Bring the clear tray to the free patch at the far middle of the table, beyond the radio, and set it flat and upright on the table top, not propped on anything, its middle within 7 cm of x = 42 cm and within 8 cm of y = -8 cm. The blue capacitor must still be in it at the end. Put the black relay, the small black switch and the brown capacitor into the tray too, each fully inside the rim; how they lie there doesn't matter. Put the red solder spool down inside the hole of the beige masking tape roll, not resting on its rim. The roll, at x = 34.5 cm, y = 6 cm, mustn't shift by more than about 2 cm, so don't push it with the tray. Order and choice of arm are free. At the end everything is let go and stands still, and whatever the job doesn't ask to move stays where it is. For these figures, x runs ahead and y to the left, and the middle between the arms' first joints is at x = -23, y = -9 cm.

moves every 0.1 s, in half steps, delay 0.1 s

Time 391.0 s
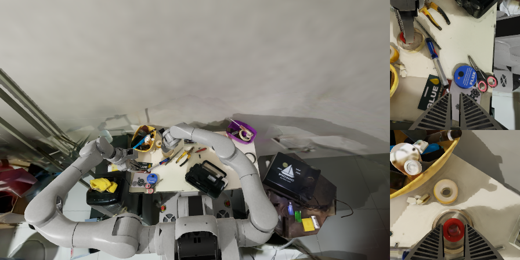C557 R450814416478594525581504559036e532715353 L414792374535594503516497401013e369676294

R497514502
R497510502
R497508502
R498508504
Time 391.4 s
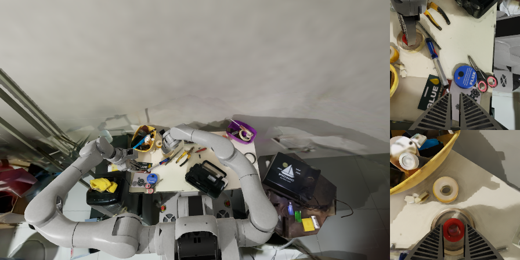C557 R450817415478594525581504559036e532717352 L414792374535594503516497401013e369676294

R498510504
R498510504
R497506502
R497502502
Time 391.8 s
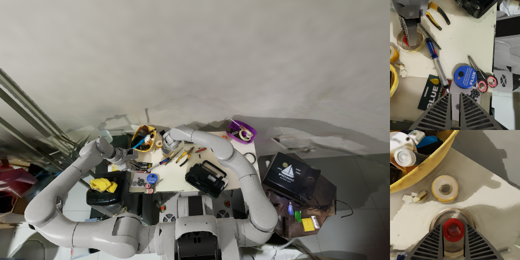C557 R450819416478594525581504559036e531717352 L414792374535594503516497401013e369676294

R497500502
hold
hold
hold
hold
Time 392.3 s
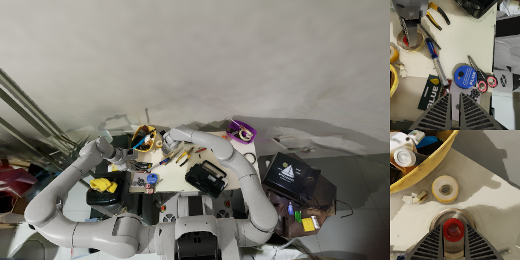C557 R449819416477594525581504559036e531718352 L414792374535594503516497401013e369676294

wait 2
R500498500500498500514
R500498500500498500507
R501484502
R503470501
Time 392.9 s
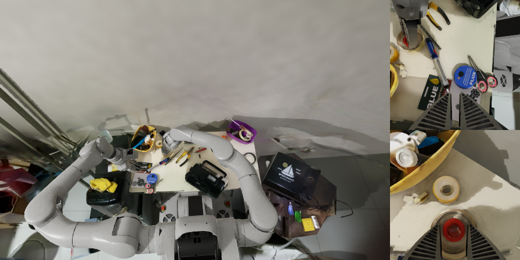C557 R449819416477594525580504560043e532717352 L414792374535594503516497401013e369676294

R526456496496506498500
R546448491491514496500
R566462493490516495500
R570476492490516495500
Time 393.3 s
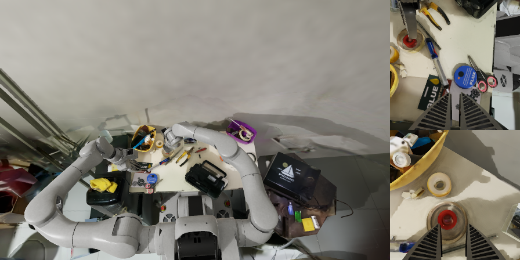C557 R456813414481596522584504554043e536714354 L414792374535594503516497401013e369676294

R574484490488518496500
R544486494492510498500
R545490496493510500475
R558494488489514497475
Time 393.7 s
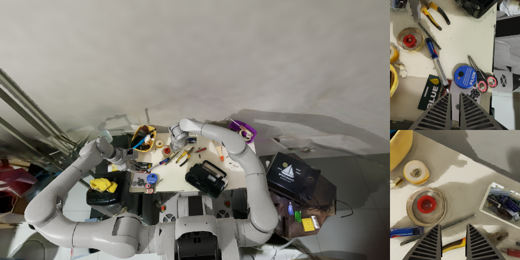C557 R468811411486598517589505546035e543712355 L414792374535594503516497401013e369676294

R574494490488518496490
R546494495493512497500e529472506
R551500495493512497500e531468505
R555494494492514498500
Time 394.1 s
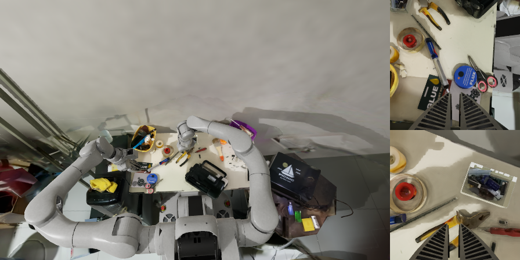C557 R480812408490599511593505537017e550710356 L414792374535594503516497401013e369676294

R569498493491516496500
R549498496493512497500
R540502497493510497500
R541504494493510497500e516482500
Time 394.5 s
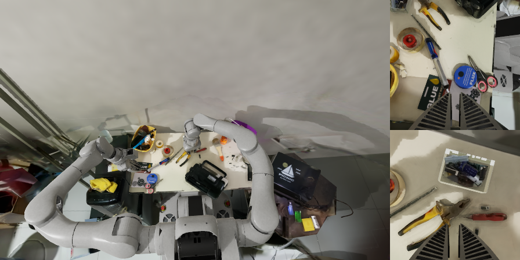C557 R491812407493600506596505528017e556707356 L414792374535594503516497401013e369676294

R542506493493510497500e519480500
R528496499496508500500
R514496501
R513500499497504499500
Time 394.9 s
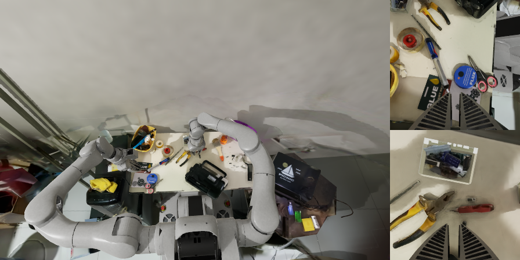C557 R498814405496600502597504522017e559706356 L414792374535594503516497401013e369676294

R514502496497504499500
R515502498497504499500e504488500
R512502497e503486501
R504496502498502501500
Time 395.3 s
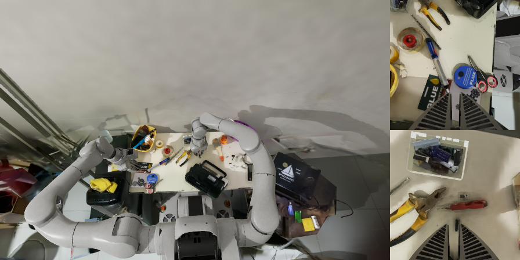C557 R502815404497600500598503520017e560705356 L414792374535594503516497401013e369676294

R503496501
R507500496497504499500
R509502495
R506502499
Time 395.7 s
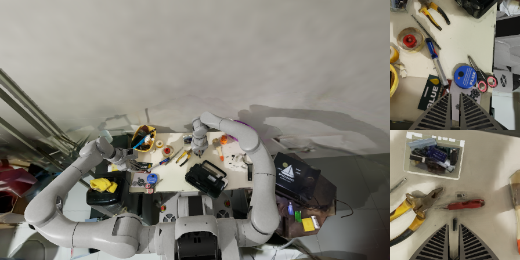C557 R503815404497600499598503518017e560704356 L414792374535594503516497401013e369676294

hold
hold
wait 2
R499508498
R499516498
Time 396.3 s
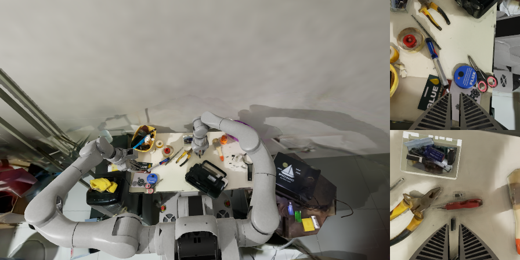C557 R503816404497600499598504517017e560705356 L414792374535594503516497401013e369676294

R501518497
R500516500
R500514500
R500512500
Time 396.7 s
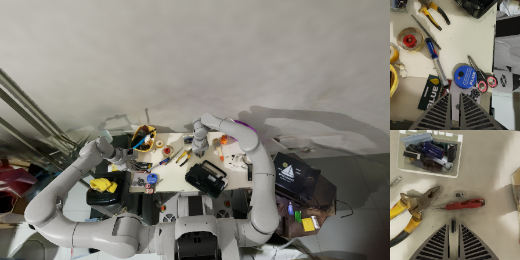C557 R503819404497600499598504517017e560706356 L414792374535594503516497401013e369676294

R500508500
R498508501
R499510503
R501510502
